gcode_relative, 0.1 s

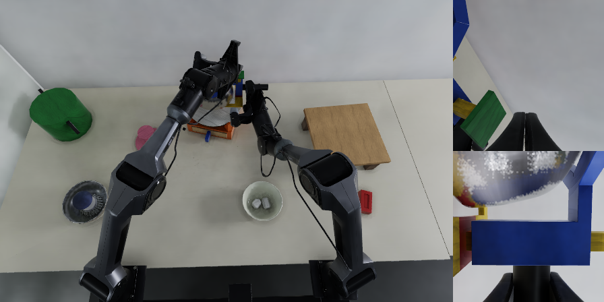R 567 -85 181, 98 22 1, -1 1 100, 20. L 563 -44 274, 73 -45 -52, 45 -27 85, 0. Camera -1 -2 857, 44 0 -90, -2 -100 -1

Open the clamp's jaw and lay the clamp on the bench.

T1 G91 G1 X0.0 Y-0.1 Z-2.4 A-0.2 B-0.1 C0.5 S0.0
T2 G91 G1 X-0.2 Y-0.5 Z-1.2
